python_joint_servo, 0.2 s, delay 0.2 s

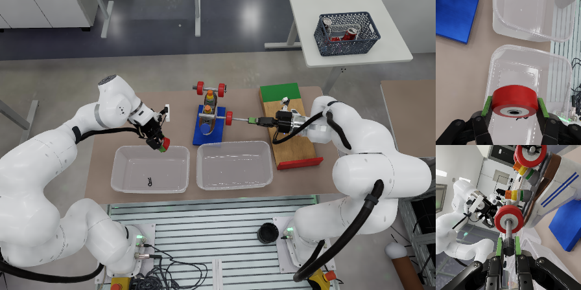R joints 4 -6 -7 -151 95 94 -76, 428 -172 203, 17 99 1, 37 -6 -93, 17. L joints -47 -23 30 -139 -18 109 73, 344 205 176, -30 -40 -87, -94 -5 35, 62. Camera -146 5 1179, 43 -3 -90, -5 -100 1
right.servo_j([0.066, -0.102, -0.126, -2.643, 1.659, 1.632, -1.321])
right.gripper.move(0.017)
left.servo_j([-0.826, -0.402, 0.524, -2.423, -0.314, 1.904, 1.278])
left.gripper.move(0.062)

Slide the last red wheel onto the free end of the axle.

right.gripper.move(0.000)
left.servo_j([-0.901, -0.248, 0.680, -2.301, -0.568, 1.883, 1.544])
left.gripper.move(0.023)
